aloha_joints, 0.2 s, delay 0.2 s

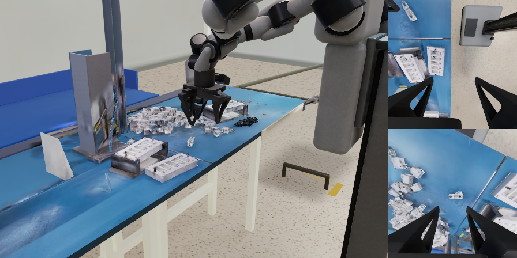R joints -55 3 -62 -54 -69 -63 -50, 460 28 92, 2 0 -100, -35 94 -1, 56. L joints -54 73 -74 -140 -6 59 -57, 307 189 181, 0 1 -100, -100 -3 0, 89. Camera -277 1014 537, 56 -75 -36, -80 -60 1
[-0.934, 1.270, -1.287, -2.451, -0.102, 1.021, -0.999, 0.99, -0.962, 0.047, -1.086, -0.940, -1.204, -1.095, -0.877, 0.62]

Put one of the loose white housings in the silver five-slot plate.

[-0.934, 1.270, -1.287, -2.451, -0.102, 1.021, -0.999, 0.99, -0.923, 0.022, -1.070, -0.907, -1.278, -1.091, -0.836, 0.64]
